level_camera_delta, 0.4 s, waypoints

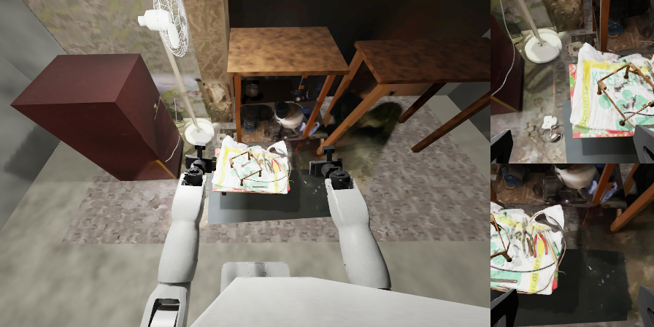R 360 719 430, 8 62 78, 99 -15 1, 89. L -209 705 448, -6 59 80, 99 14 -2, 89. Base. Camera 1413, -1 86 51, 100 1 0

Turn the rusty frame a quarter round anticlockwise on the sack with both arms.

R500500500 L500500500 B519505500
